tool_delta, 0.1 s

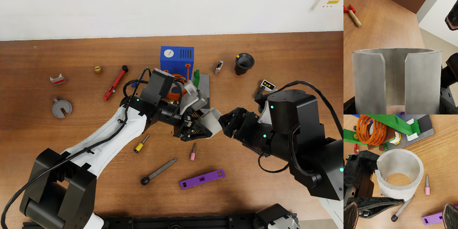R 157 517 176, -37 79 49, 80 54 -27, 76. L 102 600 205, 91 36 -19, 1 -50 -86, 65. Camera 787, 1 93 37, 100 -1 0

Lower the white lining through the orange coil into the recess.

R508496502499508506499 L499499500501500500460
